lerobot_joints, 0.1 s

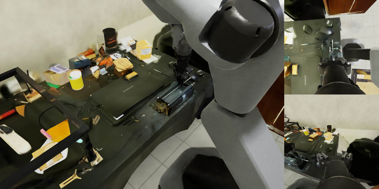R joints -116 73 70 136 24 -33 -37, 304 -324 163, 80 22 -56, 25 -97 -1, 90. L joints 130 90 -76 -117 -113 35 -16, 251 -56 71, 0 -10 -100, -100 2 0, 10. Camera -128 607 703, 50 -53 -68, -73 -69 0
{"right_j1.pos": -115.8, "right_j2.pos": 72.9, "right_j3.pos": 70.4, "right_j4.pos": 136.3, "right_j5.pos": 24.4, "right_j6.pos": -32.8, "right_j7.pos": -36.8, "right_grip.pos": 100, "left_j1.pos": 130.2, "left_j2.pos": 90.1, "left_j3.pos": -76.4, "left_j4.pos": -116.7, "left_j5.pos": -112.5, "left_j6.pos": 35.4, "left_j7.pos": -15.9, "left_grip.pos": 12}

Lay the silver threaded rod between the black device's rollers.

{"right_j1.pos": -115.8, "right_j2.pos": 72.9, "right_j3.pos": 70.4, "right_j4.pos": 136.3, "right_j5.pos": 24.4, "right_j6.pos": -32.8, "right_j7.pos": -36.8, "right_grip.pos": 100, "left_j1.pos": 126.9, "left_j2.pos": 88.0, "left_j3.pos": -77.8, "left_j4.pos": -118.6, "left_j5.pos": -113.6, "left_j6.pos": 36.8, "left_j7.pos": -14.5, "left_grip.pos": 12}
